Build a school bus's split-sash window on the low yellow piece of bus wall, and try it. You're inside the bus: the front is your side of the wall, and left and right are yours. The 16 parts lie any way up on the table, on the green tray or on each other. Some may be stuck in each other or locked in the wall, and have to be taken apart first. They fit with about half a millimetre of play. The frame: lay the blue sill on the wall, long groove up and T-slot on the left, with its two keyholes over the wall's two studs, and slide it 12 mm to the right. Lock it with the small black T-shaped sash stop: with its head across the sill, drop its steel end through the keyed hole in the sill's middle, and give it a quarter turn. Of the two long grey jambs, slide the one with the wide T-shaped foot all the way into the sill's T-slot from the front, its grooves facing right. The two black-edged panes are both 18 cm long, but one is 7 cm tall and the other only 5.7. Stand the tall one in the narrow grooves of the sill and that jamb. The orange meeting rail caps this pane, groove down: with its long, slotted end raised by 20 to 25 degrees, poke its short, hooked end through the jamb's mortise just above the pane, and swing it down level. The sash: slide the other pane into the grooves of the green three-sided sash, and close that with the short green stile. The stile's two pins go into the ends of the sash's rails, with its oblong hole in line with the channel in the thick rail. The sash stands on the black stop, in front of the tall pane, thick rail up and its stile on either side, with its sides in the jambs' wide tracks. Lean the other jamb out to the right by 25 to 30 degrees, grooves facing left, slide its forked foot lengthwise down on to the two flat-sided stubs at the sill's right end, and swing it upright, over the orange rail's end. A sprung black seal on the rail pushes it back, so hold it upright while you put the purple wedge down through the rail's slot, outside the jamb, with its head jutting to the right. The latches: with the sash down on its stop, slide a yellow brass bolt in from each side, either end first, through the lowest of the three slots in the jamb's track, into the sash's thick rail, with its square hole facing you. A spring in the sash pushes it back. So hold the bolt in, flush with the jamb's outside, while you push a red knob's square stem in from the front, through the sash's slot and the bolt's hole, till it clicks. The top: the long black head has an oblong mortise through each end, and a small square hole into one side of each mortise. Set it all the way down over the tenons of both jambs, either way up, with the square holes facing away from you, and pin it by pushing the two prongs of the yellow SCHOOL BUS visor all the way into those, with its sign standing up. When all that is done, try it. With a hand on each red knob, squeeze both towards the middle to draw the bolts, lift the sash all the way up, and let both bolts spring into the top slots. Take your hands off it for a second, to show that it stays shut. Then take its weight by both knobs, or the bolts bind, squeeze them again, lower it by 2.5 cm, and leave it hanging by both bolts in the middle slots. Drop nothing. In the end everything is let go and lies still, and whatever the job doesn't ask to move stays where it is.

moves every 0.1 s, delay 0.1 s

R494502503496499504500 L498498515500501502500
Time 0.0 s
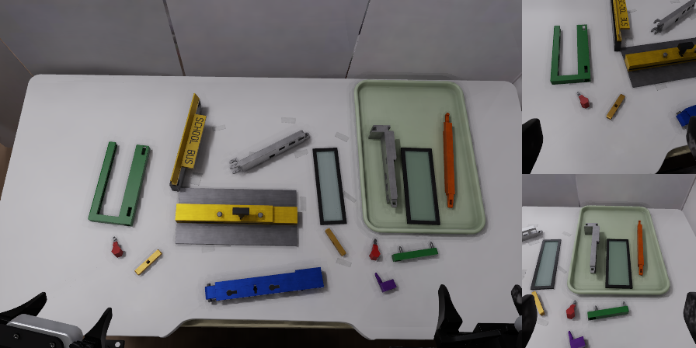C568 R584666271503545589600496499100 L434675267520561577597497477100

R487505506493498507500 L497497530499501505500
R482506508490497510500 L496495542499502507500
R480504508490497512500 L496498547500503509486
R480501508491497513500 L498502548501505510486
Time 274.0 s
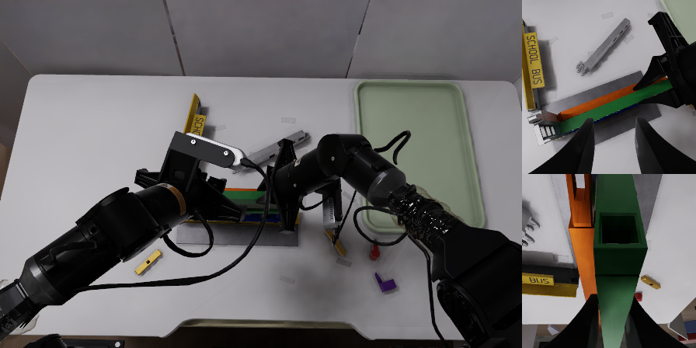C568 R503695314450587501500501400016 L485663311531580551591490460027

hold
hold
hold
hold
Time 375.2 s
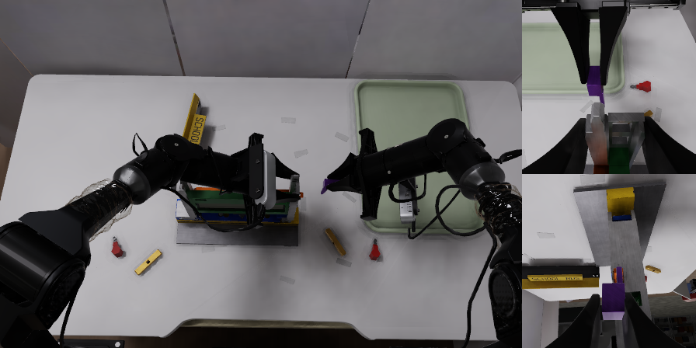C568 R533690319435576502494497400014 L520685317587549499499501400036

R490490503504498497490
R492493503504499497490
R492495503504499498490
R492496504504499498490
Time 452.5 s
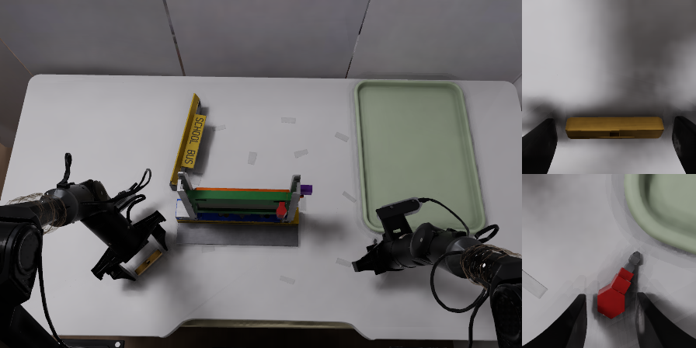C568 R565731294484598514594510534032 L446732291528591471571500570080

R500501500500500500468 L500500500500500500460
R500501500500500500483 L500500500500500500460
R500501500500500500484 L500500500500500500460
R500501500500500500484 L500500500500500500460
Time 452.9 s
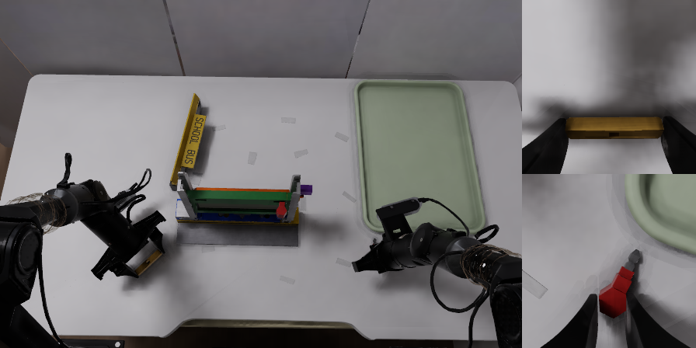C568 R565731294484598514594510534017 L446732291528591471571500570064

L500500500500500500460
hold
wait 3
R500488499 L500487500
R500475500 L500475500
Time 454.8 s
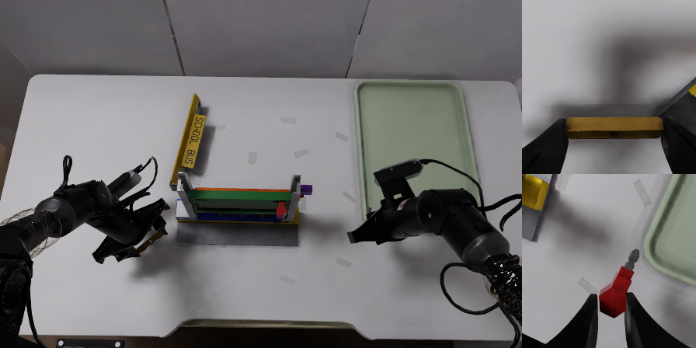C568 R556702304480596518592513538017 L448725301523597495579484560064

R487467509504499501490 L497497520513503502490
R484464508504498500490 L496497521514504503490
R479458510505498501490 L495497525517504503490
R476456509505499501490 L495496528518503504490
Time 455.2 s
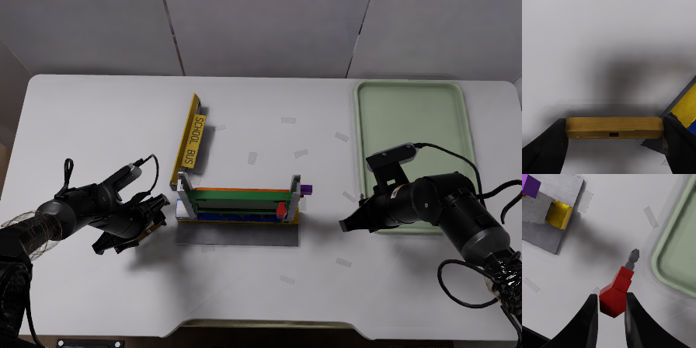C568 R549692308478595520590513541017 L446726308520598509582478553064

R474458507505499502490 L494496528518503505490
R473459505505499502490 L494495528518502505490
R471463502504498502490 L492495526518503506490
R468466499503498502490 L491496525517503507490
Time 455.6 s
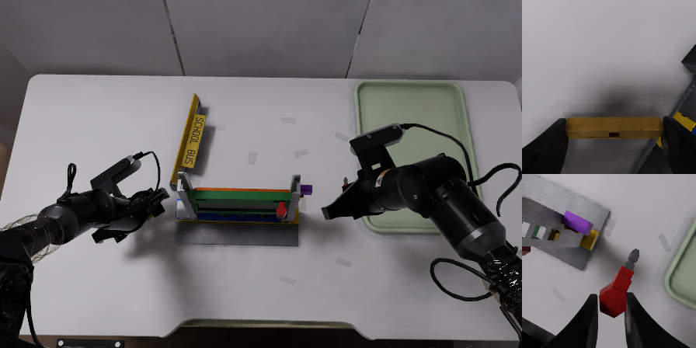C568 R539680310474593525589513544017 L444726316516595526585474546064

R467469498502498502490 L491496524517502507490
R466475494500498502490 L489497523517502508490
R464480491500497502490 L488497521516502509490
R464483488499497502490 L488497521516502509490
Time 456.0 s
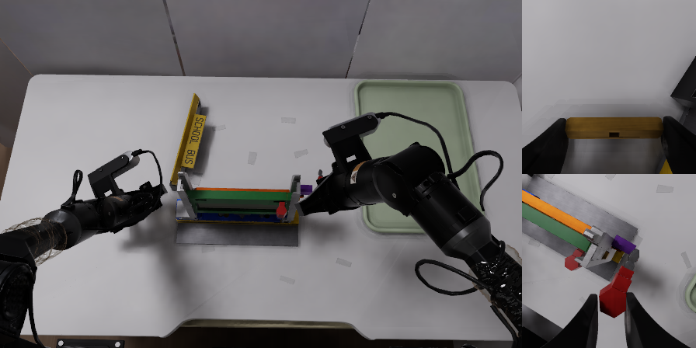C568 R527672309470592524586515548017 L441726322509591541588473540064

R465493484498497501490 L487497519515502511490
R467502482498497500490 L486497517515501512490
R471507481498498499490 L486497515514501511490
R481504489 L490496511510500508490
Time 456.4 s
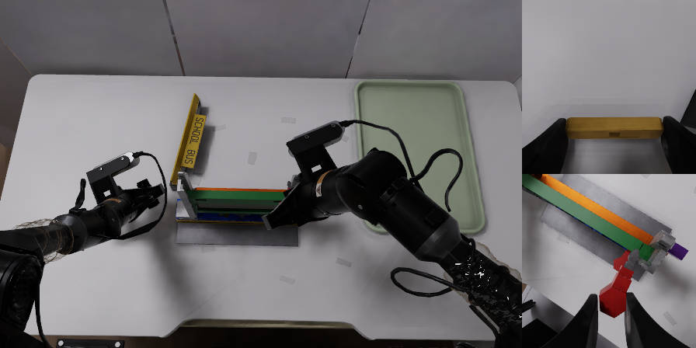C568 R515674302469593519584518552017 L437727327500584554592479534064

R489507494500500500490 L489496510510501509490
R494510497500500500490 L489496508510502510490
R497514498 L487497508511501511490
R498511498 L490496507509500508490
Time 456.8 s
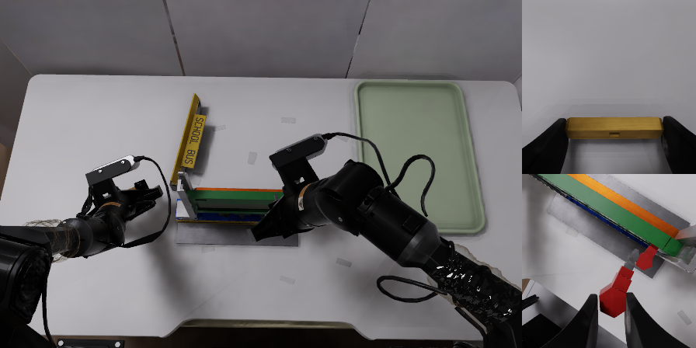C568 R512678300470594517584518552017 L433727329493579561594485530064

R498504500 L490496505510501510490
R499498501 L490497503510501512490
R499496502 L489497503510502513490
R500496502 L492498502509501510490
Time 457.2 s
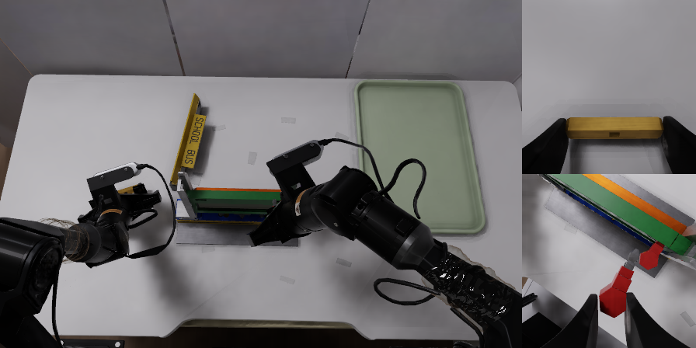C568 R512680299470594517583518552017 L430728329485573567596494528064

R500496502 L496499501508501508490
R500496502 L499500499507501506490
R500496502 L500500499506500505490
R500496502 L499498501505499503490
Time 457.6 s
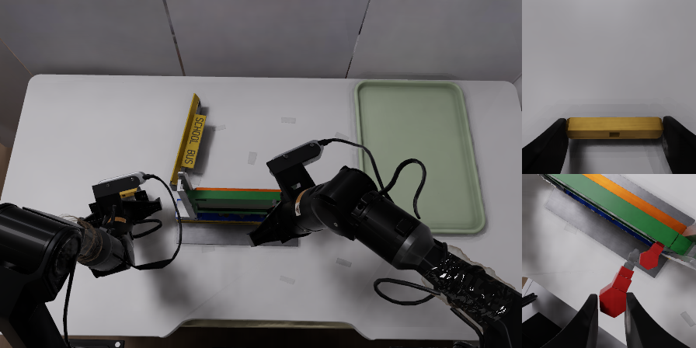C568 R512680299470594517583518552017 L430729328481568571597502525064

R500496502 L499496502504499501490
R500497502 L498495503503499500490
R500497501 L499496502
R500497501 L499496503
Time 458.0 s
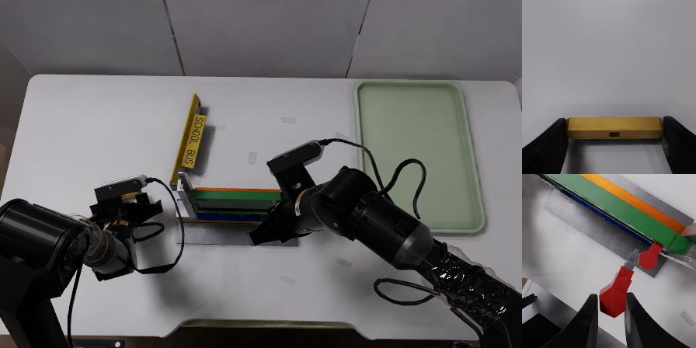C568 R512680299470594517584517552017 L430730328480567572597503525064

R500497501 L499496503
R500497501 L499495503
R500497500 L499495503
R500497501 L499495503
R500497501 L499495503
R500497500 L499496503
R500497500 L499496503
R500497501 L499496502
R500497500 L500497501
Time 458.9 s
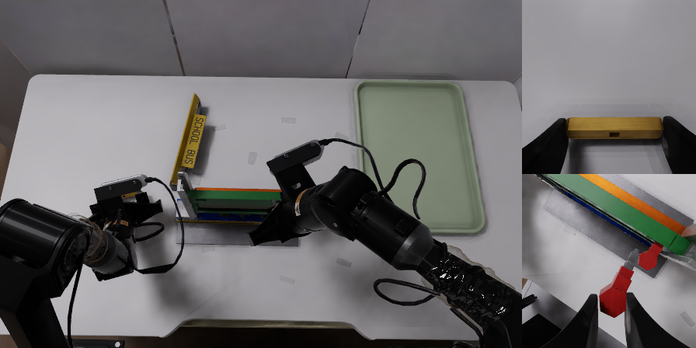C568 R512680299470594517584517552017 L430729328480566572597503525064

R500497500 L499497501
R500497501 L500497501
R500497501 L500497501
R500497500 L500497502
R500497500 L500497502
R500497501 L500497502
R500497501 L500497502
R500497500 L500497502
R500497500 L500497502
R500497500 L500498501
R500497501 L500498501
R500497501
R500497500 L500502501
R500498500 L500505501
R500498501 L500505501
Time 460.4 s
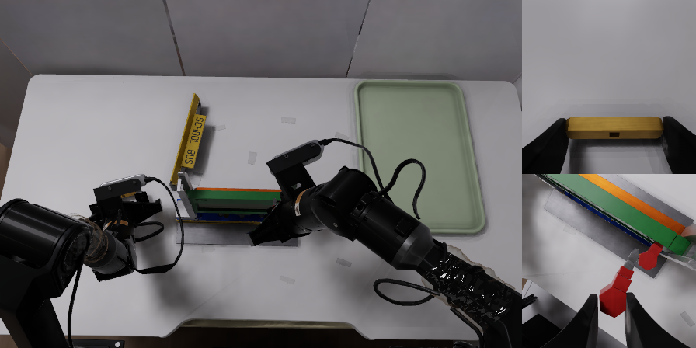C568 R512680299470594517584517552017 L429729328479565573597502526064

R500497501 L501506501
R500497500 L501506501
R500498500 L502505501
R500498500 L502503501
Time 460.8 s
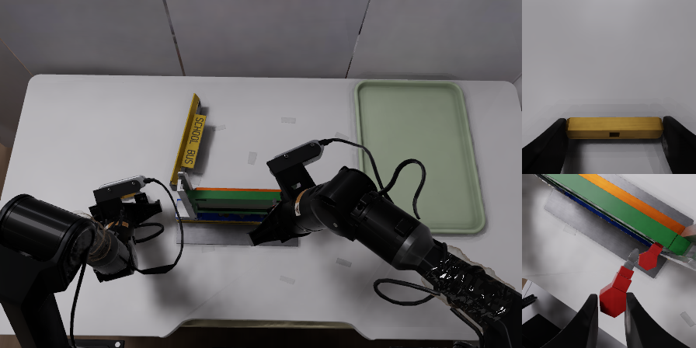C568 R512680299470594517584517552017 L429731328478565573596502527064

R500497500 L502502502
R500497500 L502502502
R500498500 L502502501
R500498500 L502501501
R500497500 L502501502
R500497500 L502501502
R500498501 L502501501
R500498500 L502501501
R500497500 L502501501
R500497501 L502501502
R500497501 L502501502
R500498500 L502501501
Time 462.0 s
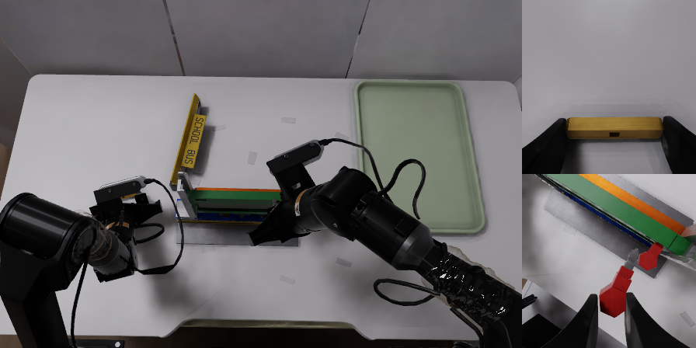C568 R512680299470594517584517552017 L429731328479565573596502527064

R500497500 L501501501
R500497501 L501501501500501500514
R500498501 L501501501500501500513
R500498500 L501501501500501500511
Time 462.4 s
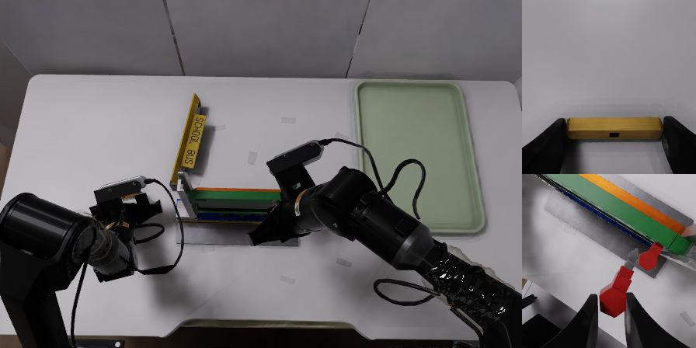C568 R512680299470594517584517552017 L429731328479565573596502527075

R500497500 L501502501
R500498500 L501503500
R500498501 L501503500
R500497501 L501502500
R500497500 L501502500
R500498500 L501503500
R500498500 L501503500
R500497500 L501502500
R500497500 L501502500
R500498501 L501503500
R500498501 L501503500
R500497500 L501502500
R500497500 L501502500
R500498500 L501502500
R500497501 L501502500
R500497501 L501503500
R500498500 L502495496
R500497500 L503487492
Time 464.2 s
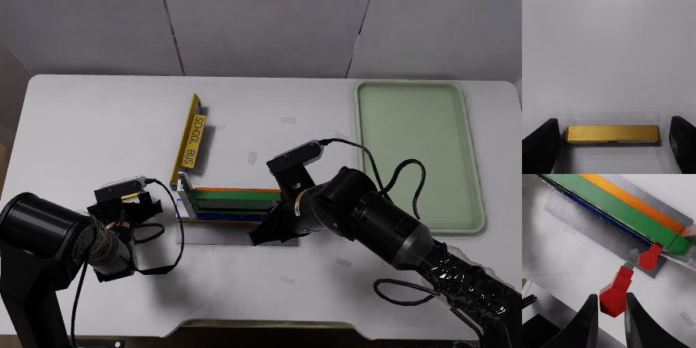C568 R512680299470594517584517552017 L429730329479564574597502526075

R500497500 L505479492497497494500
R500497501 L505475492494493489500
R500498500 L505484494492490484500
R500498500 L507493498491489481500
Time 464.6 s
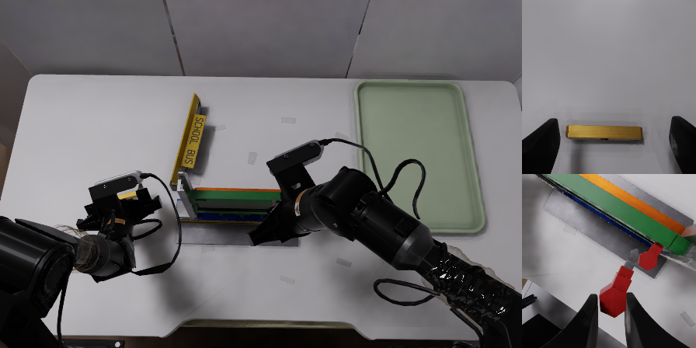C568 R512680299470594517584517552017 L431723327482567572595495529075

R500497500 L507499502492488479500
R500497501 L507500504492488478500
R500498501 L506500504492488477494
R500497500 L506500505491488478494
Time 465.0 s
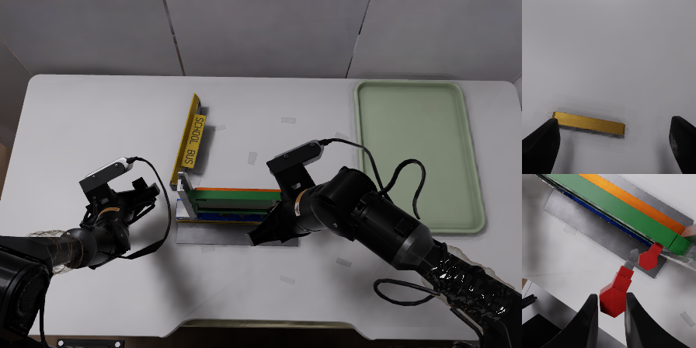C568 R512680299470594517584517552017 L433723328490577563586475545073

R500498500 L505500505491488479491
R500498500 L505499505491488479494
R500497501 L503498503490487480492
R500498501 L501497503490487480495
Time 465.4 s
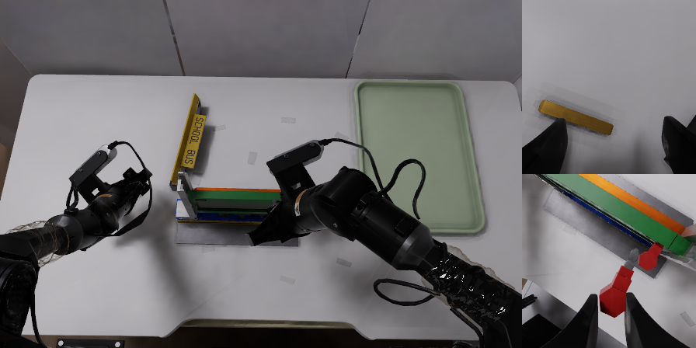C568 R512680299470594517584517552017 L434723330499584554571463560062

R500498500 L500497502489487481492
R500498500 L498496501489486481494
R500497501 L497496500488485481492
R500497501 L495497498487486483495
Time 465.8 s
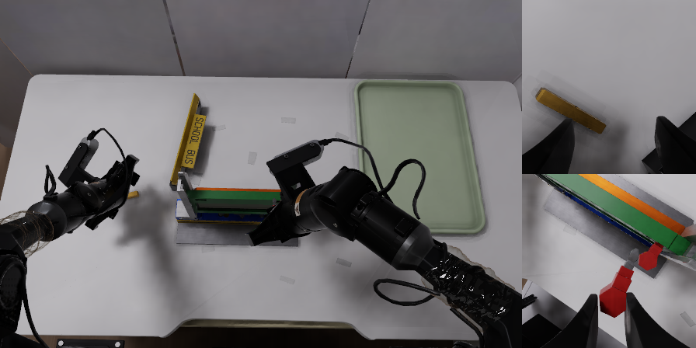C568 R512680299470594517584517552017 L433722331509589545551457575052

R500498500 L493497496487486484493
R500498500 L493498495486486484495
R500497501 L492498494486486484492
R500497500 L491498493485486484494
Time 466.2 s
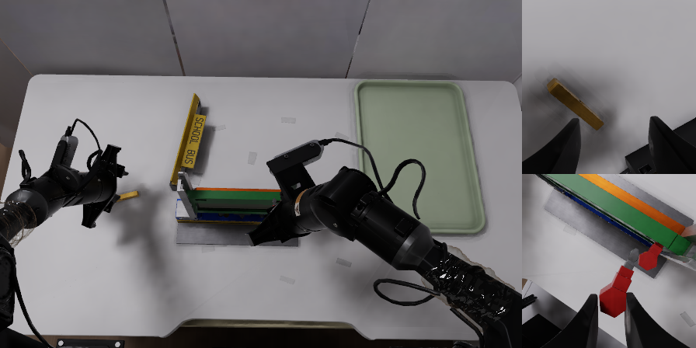C568 R512680299470594517584517552017 L430720331518592535529461587043

R500498500 L491497491485486484492
R500498501 L490497491485486484494
R500497500 L490497490485486484491
R500497500 L491496490485486484493
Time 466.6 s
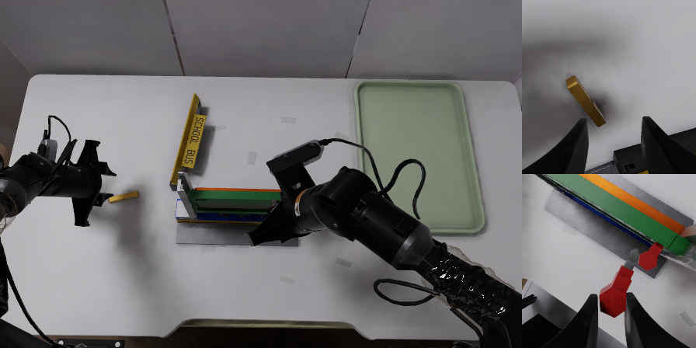C568 R512680299470594517584517552017 L426719329527593526508471595032

R500498501 L492496489485486483494
R500498501 L492497489485486483500
R500498500 L494499490485486483500
R500497500 L496501491485486482500
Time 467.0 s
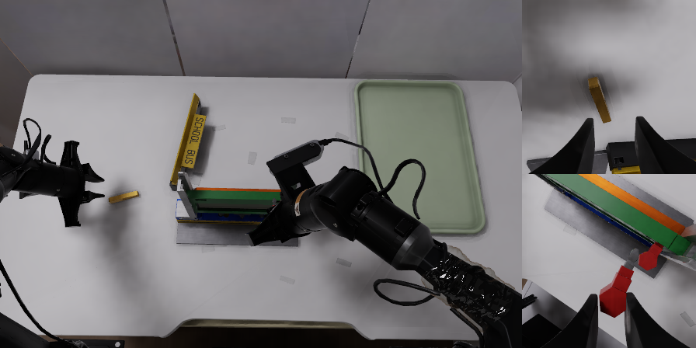C568 R512680299470594517584517552017 L421718327538591517488486598027

R500498501 L501504494489490486500
R500498501 L504505496493494490500
R500497500 L506506498496496493500
R500497500 L507506499497497494500
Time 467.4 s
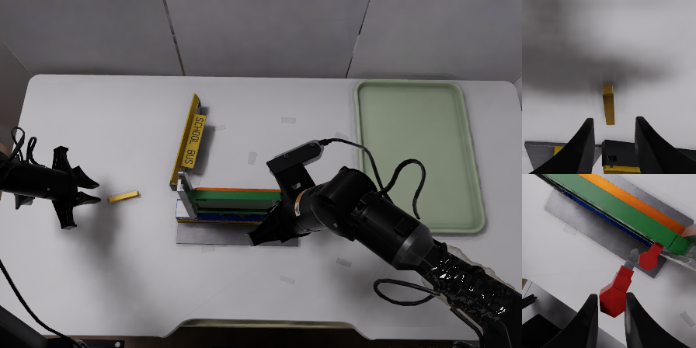C568 R512680299470594517584517552017 L420721325545588513478497597027

R500498501 L507506499498498494500
R500498500 L507506499498498495500
R500497500 L506503499498499496500
R500497500 L505501499499499497500
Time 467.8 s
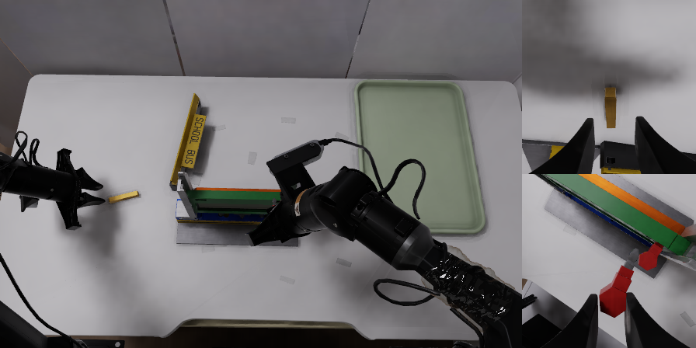C568 R512680299470594517584517552017 L422723325548587512475500597027

R500498501 L504500499
R500498501 L503499499
R500497500 L503500498
R500497500 L504500498
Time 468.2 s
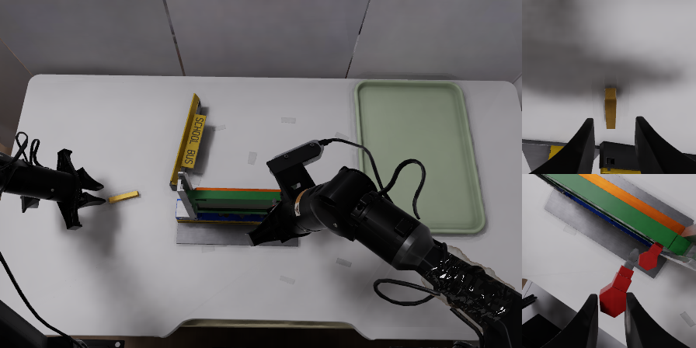C568 R512680299470594517584517552017 L422723325548587512475500597027

R500498500 L504499498
R500498500 L504499498
R500498501 L504500498
R500497501 L504500498
R500497500 L504500498
R500497500 L504499498
R500498500 L504499498
R500498501 L503500498
R500497500 L503500498
R500497500 L503500498
R500498501 L503500498
R500498501 L503500498
R500497500 L503499498
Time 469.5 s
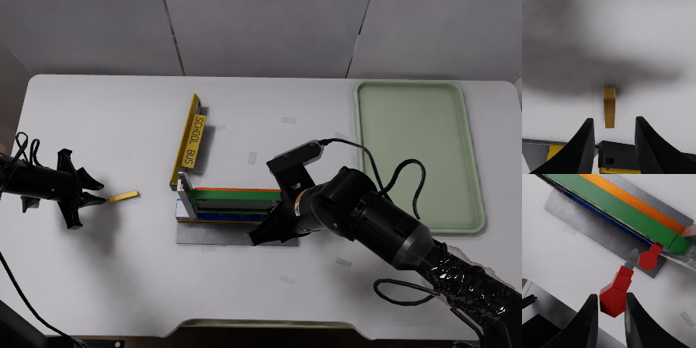C568 R512680299470594517584517552017 L422723326548587513475500597027

R500497500 L503499498
R500498501 L502499498
R500498500 L502500498
R500497500 L502500498
R500497500 L505506499
R500498501 L507512499
